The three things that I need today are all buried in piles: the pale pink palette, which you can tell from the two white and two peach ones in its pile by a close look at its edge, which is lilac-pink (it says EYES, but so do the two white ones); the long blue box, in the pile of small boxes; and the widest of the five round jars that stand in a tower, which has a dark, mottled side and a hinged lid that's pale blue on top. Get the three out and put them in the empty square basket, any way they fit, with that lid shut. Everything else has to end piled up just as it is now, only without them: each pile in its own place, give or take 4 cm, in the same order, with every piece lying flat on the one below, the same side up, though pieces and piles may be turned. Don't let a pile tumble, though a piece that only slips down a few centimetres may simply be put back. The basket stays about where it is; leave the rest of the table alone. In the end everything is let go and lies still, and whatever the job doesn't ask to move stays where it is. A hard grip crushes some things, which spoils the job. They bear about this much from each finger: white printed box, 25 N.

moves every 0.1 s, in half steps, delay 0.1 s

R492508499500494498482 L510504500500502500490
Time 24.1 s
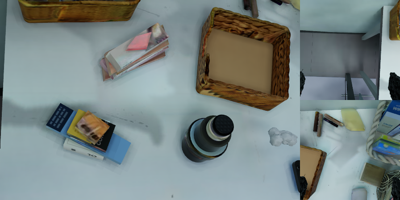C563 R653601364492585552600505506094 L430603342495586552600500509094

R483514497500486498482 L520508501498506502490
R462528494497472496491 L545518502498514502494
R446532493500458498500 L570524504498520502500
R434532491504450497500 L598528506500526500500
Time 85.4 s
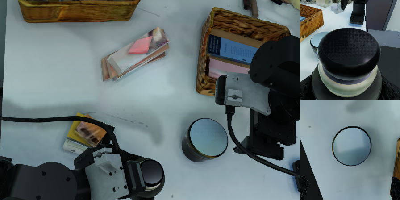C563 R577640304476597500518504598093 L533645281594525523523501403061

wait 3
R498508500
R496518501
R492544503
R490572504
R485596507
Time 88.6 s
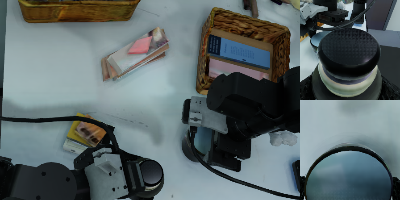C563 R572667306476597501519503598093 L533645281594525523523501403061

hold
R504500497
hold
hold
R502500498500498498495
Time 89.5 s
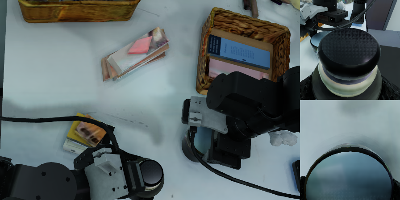C563 R572667306476597501518504598083 L533645281594525523523501403061

R502500500500500498490
R502498500500500498490
R502498500500500500490
R500498500500500500495
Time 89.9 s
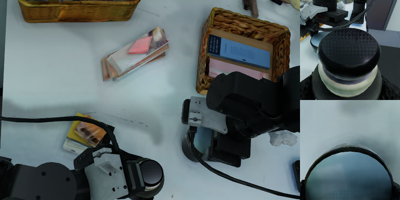C563 R572667306476597501518504598077 L533645281594525523523501403061

R498498500500500500495
R498488500500500500495
R500478500500500500505
R503450504 L507500505
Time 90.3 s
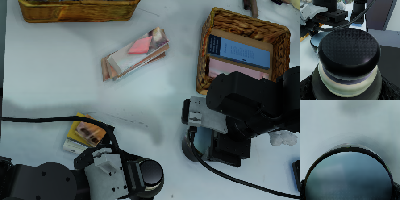C563 R573667306476597501518504598077 L533645281594525523523501403061

R504424510 L514504508
R512414536 L532512519
R528414560501500506500 L546516531
R551424587503498506500 L572516544
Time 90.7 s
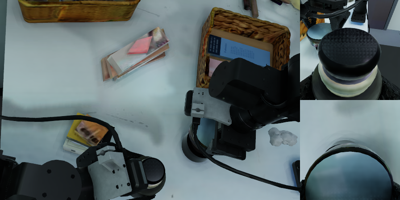C563 R574660311478598500520504598077 L535650284593529525525502403061

R561430599503494506500 L596500551503504491500
R562438605503490506500 L622490558504506485500
R561444605503488506500 L633490565503508481500
R558456604503486508500 L628492563503508483500
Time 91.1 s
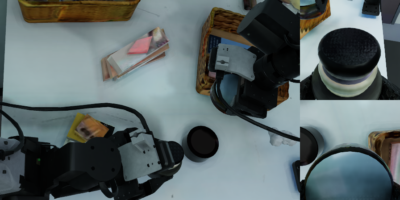C563 R584655328479598501525504597077 L547657294591532526527502404061

R556466602503484508500 L620496559504508485500
R550480593503482506500 L599494546504510487500
R543492584503482504500 L584498539504510489500
R529498566501482504500 L559500526503508493500
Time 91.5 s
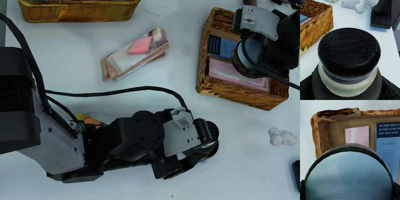C563 R595652346478597502525504597077 L563660304593528526526501404061

R522496555501484504500 L543500517503506495500
R509488539503488506500 L530496507501506496500
R502486526503490506500 L521494505501504496500
R496484513503492506500 L517494505
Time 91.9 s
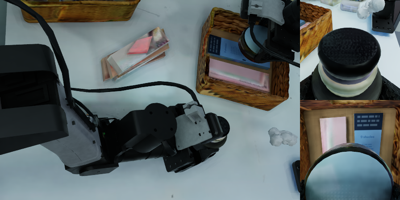C563 R600654356478598501521504598077 L568661306593527524525501403061

R491484506501494504500 L515494506
R490486504501496504500 L515494506
R490486502 L515494506
R492486499 L513496506
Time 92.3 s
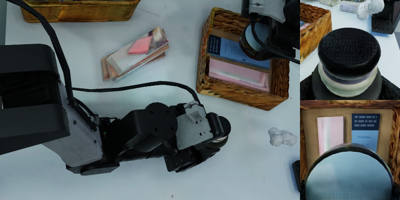C563 R600654357478598501519503598077 L569660307594526524524501403061

R492486499 L507498503
R494488501
R496490499
R498496498
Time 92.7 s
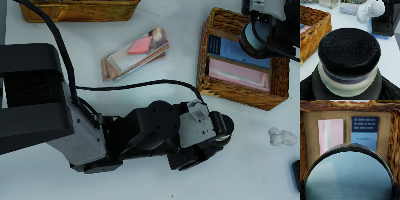C563 R600652357477597501518503598077 L570660307594525523524501403061

hold
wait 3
R500502500 L500504500
R500506500 L500508500
R500520500 L500518500
